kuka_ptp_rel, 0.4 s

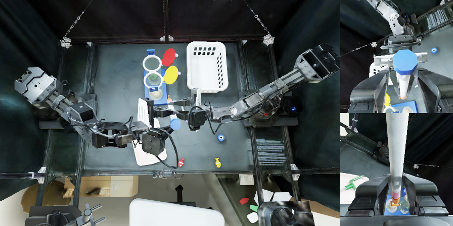R joints 27 -13 28 -85 38 59, -85 -14 321, 20 94 -27, 82 -1 57, 18. L joints -36 10 -30 51 70 -14, -164 -23 445, 28 -86 -44, -81 4 -59, 31. Camera -320 -10 1021, 29 0 -96, -1 -100 0

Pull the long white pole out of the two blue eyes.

R: PTP_REL {A1 0.00, A2 -0.04, A3 -0.11, A4 0.19, A5 0.02, A6 -0.25}
R: GRIP(0.5)
L: PTP_REL {A1 1.01, A2 -0.21, A3 1.74, A4 -0.70, A5 -2.95, A6 -0.60}
L: GRIP(32.0)
